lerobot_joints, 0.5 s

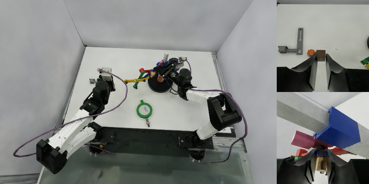R joints 24 93 44 47 -18 58, 393 -43 214, 74 67 -3, 33 -41 -85, 20. L joints -28 44 31 -2 -27 -7, 293 235 222, 98 1 -22, 1 -100 1, 15. Camera -159 42 930, 47 3 -88, 6 -100 0
{"right_j1.pos": 24.3, "right_j2.pos": 93.3, "right_j3.pos": 44.2, "right_j4.pos": 46.9, "right_j5.pos": -18.4, "right_j6.pos": 57.9, "right_grip.pos": 21, "left_j1.pos": -28.4, "left_j2.pos": 43.7, "left_j3.pos": 31.4, "left_j4.pos": -2.3, "left_j5.pos": -27.0, "left_j6.pos": -7.1, "left_grip.pos": 16}

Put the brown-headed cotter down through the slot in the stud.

{"right_j1.pos": 28.2, "right_j2.pos": 92.4, "right_j3.pos": 42.9, "right_j4.pos": 47.6, "right_j5.pos": -6.9, "right_j6.pos": 58.6, "right_grip.pos": 0, "left_j1.pos": -28.4, "left_j2.pos": 43.7, "left_j3.pos": 31.4, "left_j4.pos": -2.3, "left_j5.pos": -27.0, "left_j6.pos": -7.1, "left_grip.pos": 0}
